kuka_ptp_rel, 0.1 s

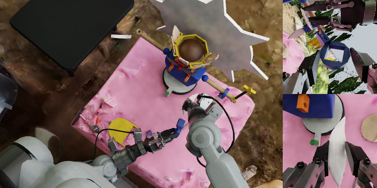R joints -17 55 -41 106 112 -23 59, 483 21 166, 41 32 -85, 15 -95 -28, 27. L joints 89 -74 3 -91 -72 -27 33, 349 -4 175, 89 -43 12, -29 -35 89, 46. Camera 158 -1 1275, 20 16 -97, 64 -77 0

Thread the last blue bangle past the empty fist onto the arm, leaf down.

R: PTP_REL {A1 -0.07, A2 -0.52, A3 0.65, A4 -0.19, A5 2.09, A6 -0.26, A7 -0.48}
R: GRIP(0.0)
L: GRIP(0.0)
